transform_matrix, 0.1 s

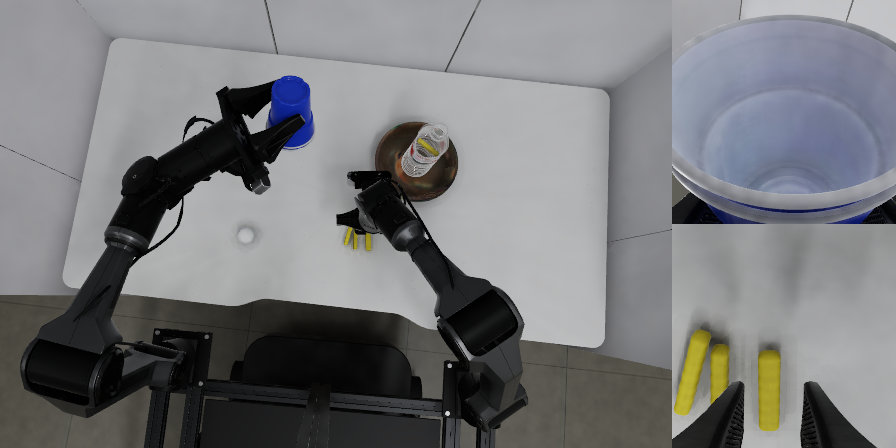R 312 -60 57, -2 -2 -100, 14 -99 2, 23. L 400 93 433, 55 -81 23, 84 51 -21, 55. Camera 155 -1 1017, 16 2 -99, 11 -99 0
right matrix: 0.991 0.136 -0.020 0.312 0.135 -0.991 -0.021 -0.060 -0.022 0.018 -1.000 0.057; gripper: 0.023
left matrix: -0.053 0.836 0.545 0.400 -0.303 0.507 -0.807 0.093 -0.952 -0.208 0.226 0.433; gripper: 0.055

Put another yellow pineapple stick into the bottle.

right matrix: 0.991 0.130 -0.012 0.306 0.130 -0.991 -0.011 -0.059 -0.014 0.009 -1.000 0.041; gripper: 0.021
left matrix: -0.053 0.837 0.545 0.399 -0.301 0.507 -0.808 0.093 -0.952 -0.207 0.225 0.433; gripper: 0.054
